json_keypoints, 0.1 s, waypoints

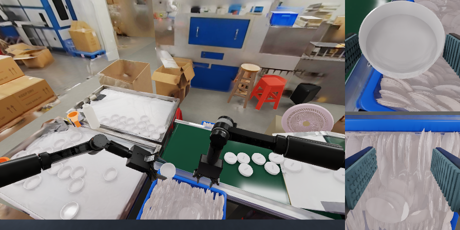R 416 -153 119, 0 0 -100, -33 -94 0, 54. L 462 43 158, -1 -74 -67, -100 -1 2, 78. Base. Camera 107 0 838, 76 1 -65, 0 -100 -1
{"right": {"points": [415.9, -152.9, 239.2, 428.6, -118.0, 119.2, 404.3, -187.6, 119.1]}, "left": {"points": [463.0, 132.8, 237.9, 412.9, 43.1, 158.9, 510.6, 43.8, 156.6]}, "base": [0.0, 0.0, 0.000]}

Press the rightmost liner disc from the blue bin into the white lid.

{"right": {"points": [401.0, -163.2, 221.0, 408.0, -144.4, 101.2, 394.8, -180.1, 100.8]}, "left": {"points": [462.9, 132.5, 238.3, 418.7, 42.9, 159.2, 504.7, 43.5, 157.2]}}
